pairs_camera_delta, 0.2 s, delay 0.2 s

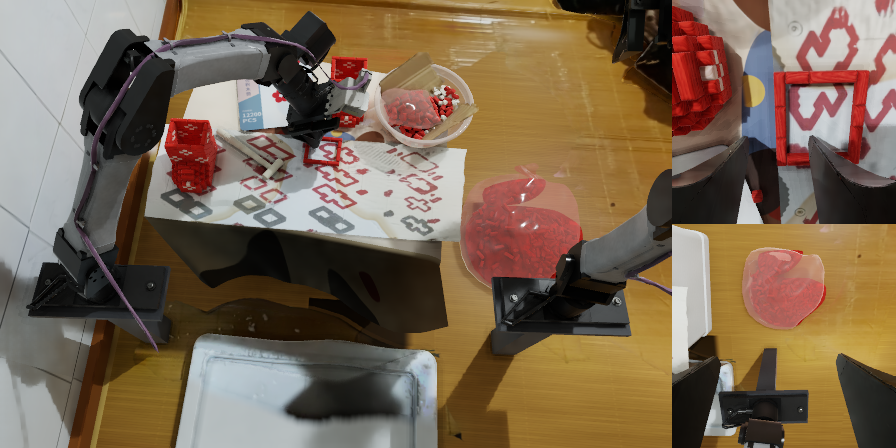R 446 -243 729, 2 -8 100, 100 2 -1, 87. L -36 -179 1011, 48 43 77, -14 90 -41, 44. Camera 868, 1 -41 -91

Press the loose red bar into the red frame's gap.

R: position x=+0 y=+0 z=+0 rotation rx=+0.1 ry=+0.0 rz=+0.0 | L: position x=+4 y=-12 z=-29 rotation rx=+0.7 ry=-0.8 rz=-3.2 grip=+1
